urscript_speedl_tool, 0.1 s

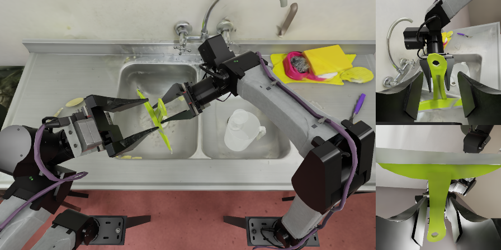R -62 456 222, -87 38 -31, 45 36 -82, 36. L -84 386 182, 93 -16 34, 37 34 -86, 58. Camera 870, 0 92 38, 100 0 0

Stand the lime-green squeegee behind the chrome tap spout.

speedl(in_tool([0.000, 0.000, 0.000, 0.00, 0.00, 0.00]), a=5) # right
rq_move(255) # right
speedl(in_tool([-0.026, -0.014, 0.041, -0.04, 0.02, -0.09]), a=5) # left
rq_move(90) # left
